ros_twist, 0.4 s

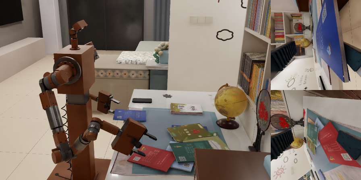R 516 -539 161, 79 29 -54, -51 -18 -84, 88. L 233 143 48, 90 -40 -17, -15 8 -99, 83. Base. Head 0 52. Camera 603 -1717 877, -12 93 -34, 99 13 0

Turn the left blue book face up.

right_twist: {linear: {x: 0.000, y: 0.000, z: 0.000}, angular: {x: 0.00, y: 0.00, z: 0.00}}
right_gripper: {position: 0.088}
left_twist: {linear: {x: -0.002, y: 0.000, z: 0.004}, angular: {x: 0.00, y: 0.00, z: 0.00}}
left_gripper: {position: 0.031}
cmd_vel: {linear: {x: 0.000, y: 0.000}, angular: {z: 0.000}}
head: {pan: 0.00, tilt: 0.00}
